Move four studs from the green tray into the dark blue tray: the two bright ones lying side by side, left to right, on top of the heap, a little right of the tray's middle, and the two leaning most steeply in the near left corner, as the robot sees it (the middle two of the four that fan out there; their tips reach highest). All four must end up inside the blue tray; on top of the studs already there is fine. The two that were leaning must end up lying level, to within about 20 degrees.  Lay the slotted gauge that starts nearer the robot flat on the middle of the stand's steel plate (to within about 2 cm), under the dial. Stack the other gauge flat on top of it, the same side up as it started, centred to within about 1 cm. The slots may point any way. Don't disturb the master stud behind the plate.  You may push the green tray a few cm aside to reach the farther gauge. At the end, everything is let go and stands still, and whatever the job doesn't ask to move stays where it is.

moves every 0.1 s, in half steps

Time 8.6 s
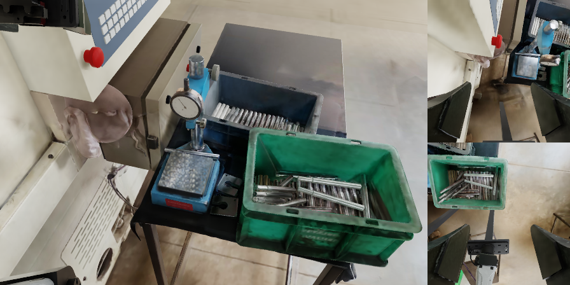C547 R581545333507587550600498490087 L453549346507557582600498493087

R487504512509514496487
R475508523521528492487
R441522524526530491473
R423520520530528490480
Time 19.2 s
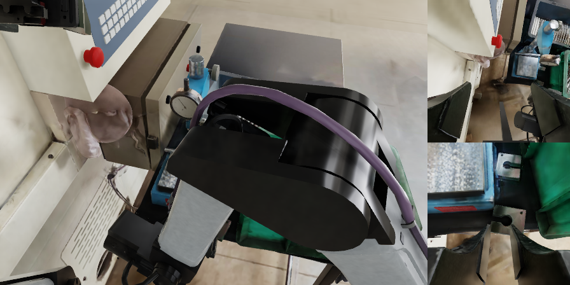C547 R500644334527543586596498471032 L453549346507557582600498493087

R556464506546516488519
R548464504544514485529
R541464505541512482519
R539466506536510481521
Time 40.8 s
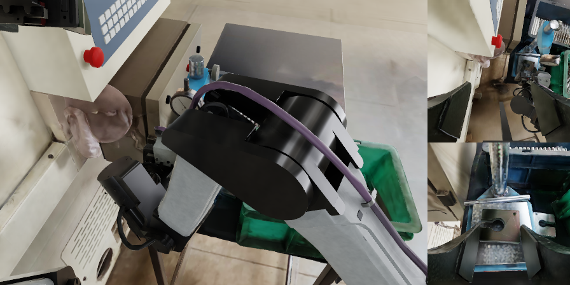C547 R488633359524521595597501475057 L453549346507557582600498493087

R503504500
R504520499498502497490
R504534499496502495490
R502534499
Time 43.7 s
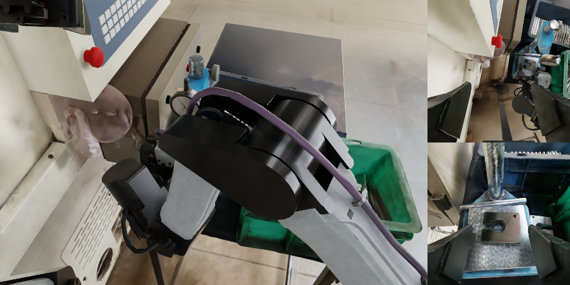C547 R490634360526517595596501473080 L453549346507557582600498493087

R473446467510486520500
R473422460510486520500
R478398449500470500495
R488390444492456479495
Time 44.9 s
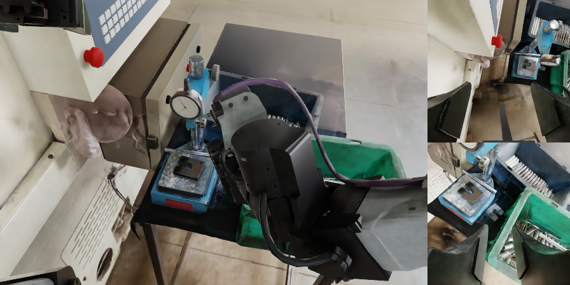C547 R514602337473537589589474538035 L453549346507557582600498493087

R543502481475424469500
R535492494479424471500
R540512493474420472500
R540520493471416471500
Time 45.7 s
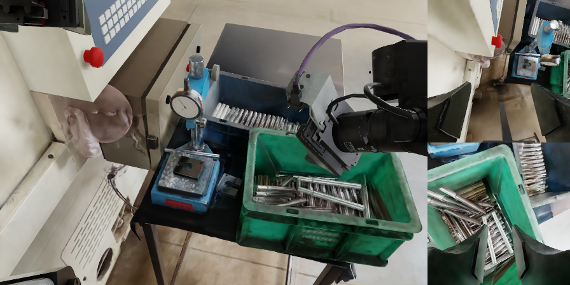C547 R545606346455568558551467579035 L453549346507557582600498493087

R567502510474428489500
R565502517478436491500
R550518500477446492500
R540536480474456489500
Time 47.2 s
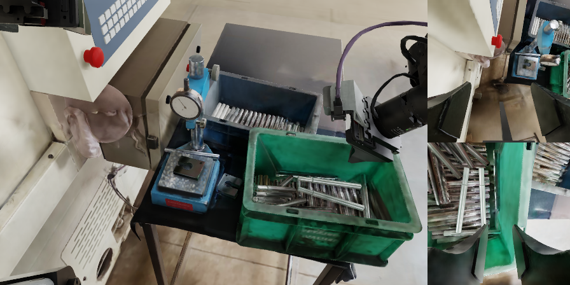C547 R567614353452583527513476596035 L453549346507557582600498493087

R486482488498498507500
R488484494498498507500
R488488497499498506500
R489488498499498506500
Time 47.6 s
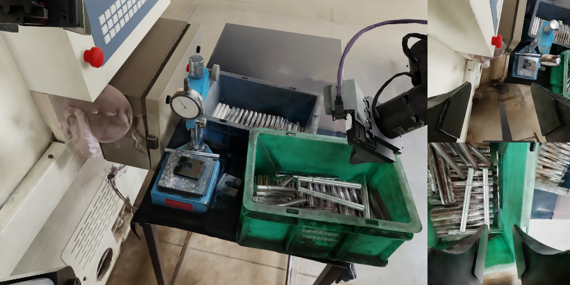C547 R566613351452584526513477597035 L453549346507557582600498493087

R490488500
R491488502
R491488502
R491488502
R491488502
R491488502
R491488502
R491488502
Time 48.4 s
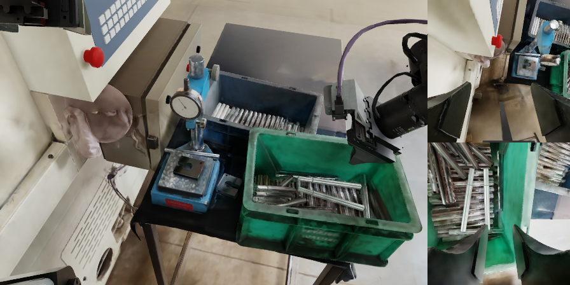C547 R566613351452584526513478597035 L453549346507557582600498493087

R491488502
R491490502
R493492500
R493494500
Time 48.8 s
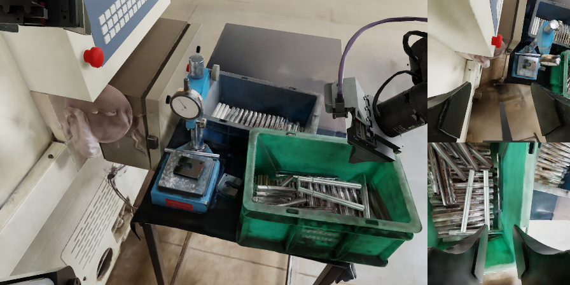C547 R566612351451583525513478597035 L453549346507557582600498493087

R496494501
R496494501
R496494501
R496494501
R496494501
R497494502
R497496502
hold
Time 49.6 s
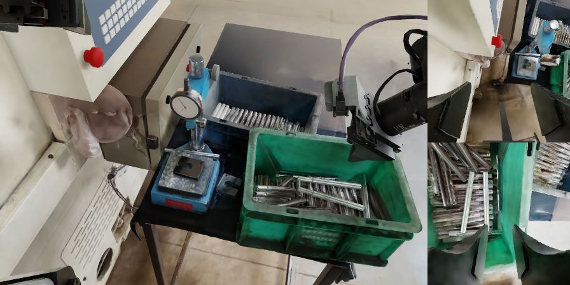C547 R565612351450583526513478597035 L453549346507557582600498493087

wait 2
R513538500494508485500
R527576500486516468500
R519608496479514461500
R508638487474512462500
R508642477473510470500
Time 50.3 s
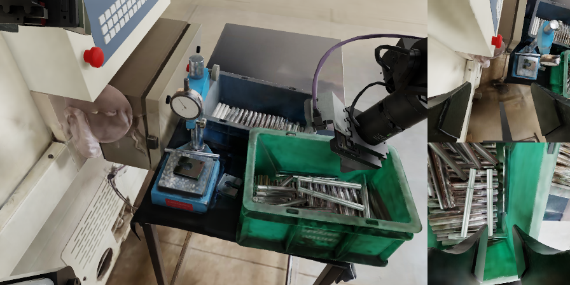C547 R564622351460590519511484598035 L453549346507557582600498493087

R511628472478510477500
R520594480487510482500
R520572487492510486500
R515558486494508489500
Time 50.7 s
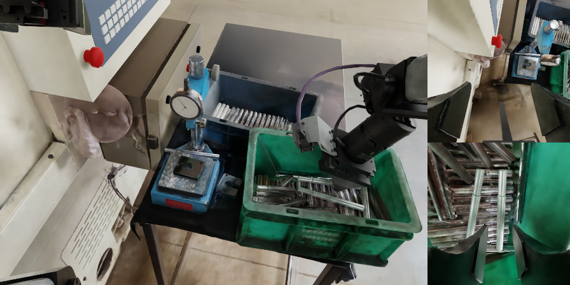C547 R564632349465592515512489599035 L453549346507557582600498493087

R513556483491506492500
R510540487494506495500
R509524496498506497500
R509520496498506497500
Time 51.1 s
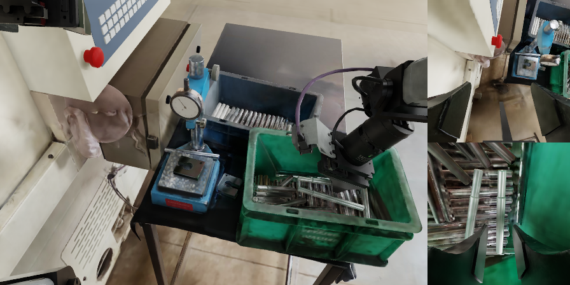C547 R564634349465593515512489599035 L453549346507557582600498493087

R509520496498504497500
R508520497498504497500
R508520497
R506520498
R506520498
R507520500
R509520498499504496500
R509520498499504496500
R509520498
R509520498498504497500
R508520497498504497500
R506520495
R514516509500506497500
R521514522502508496500
R520520520500508497500
R521526515498508497500
R507528492493504500500
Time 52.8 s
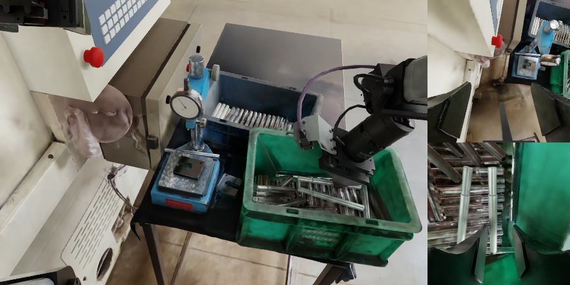C547 R565634351465592516513487598035 L453549346507557582600498493087

R495524476490500503500
R495520479491500502500
R496520481491500502500
R499520481493500500500
R499520481493500500500
R499520481493500500500
R499520481491500502500
R499520481491502502500
R499520481491502502500
R499520481491500502500
R499520481493500500500
R499520481493500500500
R499520481491500502500
R499520481491502502500
R498510491496500501465
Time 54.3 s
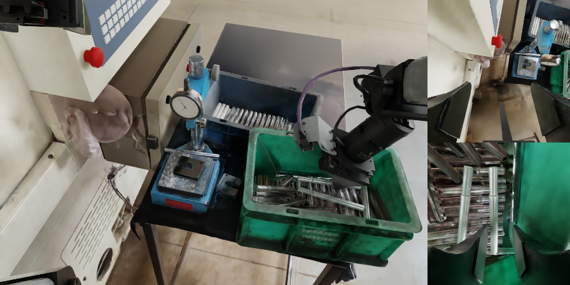C547 R565634351465592516513488598025 L453549346507557582600498493087

R500500500500500500465
R501500502500500500484
R500500500500500500489
R500500500500500500489
R500500500500500500489
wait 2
R500458493497514502490
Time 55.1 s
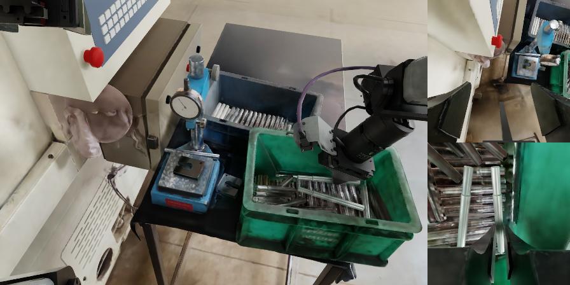C547 R565634351465592516513488598011 L453549346507557582600498493087

R498416484492526506490
R489378486494550502490
R477362489497566500490
R464364495498584501490
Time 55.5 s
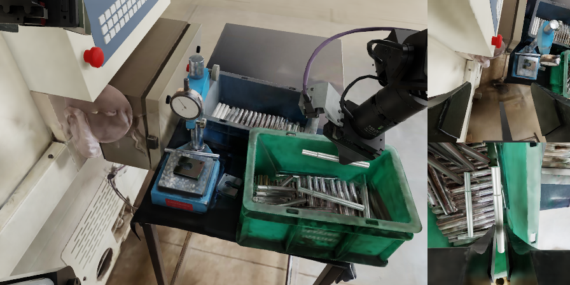C547 R562615352467591526532485593011 L453549346507557582600498493087

R456374501499596506490
R454412542502606509490
R455442583506610511490
R457482609500610510490
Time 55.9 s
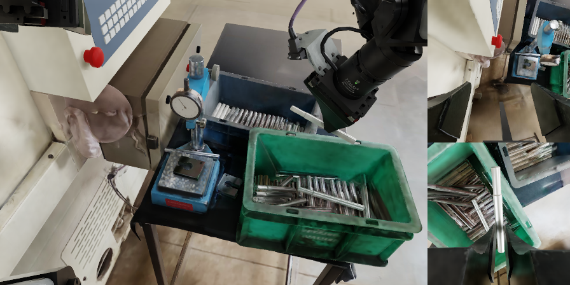C547 R553600356474589538564487575011 L453549346507557582600498493087

R461514626497610510490
R468538618492610506490
R476544605488608501490
R473538612496606501490
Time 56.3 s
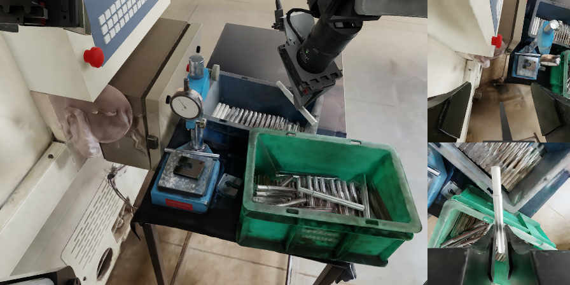C547 R543603376490591541594496534011 L453549346507557582600498493087

R472536617498606501490
R476556619504602502490
R482578617507600502490
R494610599507584500490
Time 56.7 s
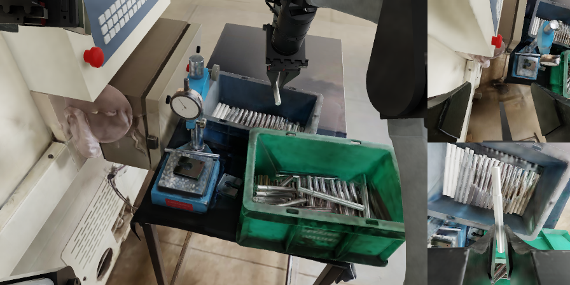C547 R535609398503589545600501490011 L453549346507557582600498493087

R498628588509570498490
R508652544504548495490
R512662516501530492490
R514642502501520492490
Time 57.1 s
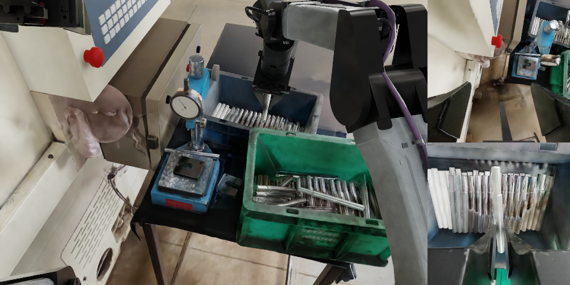C547 R535630402511591539596501471011 L453549346507557582600498493087

R511624504503514490490
R510596510506510491490
R512574509507508490490
R511548504504508492490
